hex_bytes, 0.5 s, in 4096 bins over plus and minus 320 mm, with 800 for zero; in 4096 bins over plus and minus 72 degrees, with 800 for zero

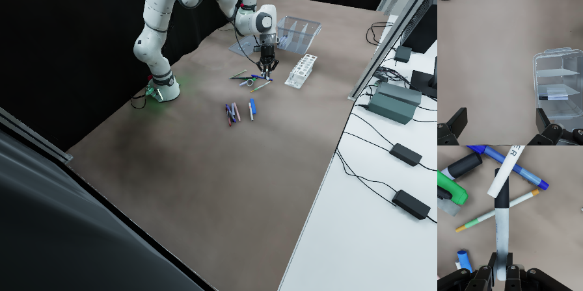R 247 768 999, 4 87 -49, 100 0 9, 15. L 670 384 1560, 3 100 6, -61 7 -79, 88. Camera 862, -5 83 55, 100 6 0

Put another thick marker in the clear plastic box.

7C78007C97FE803803FFF800800800800800800000
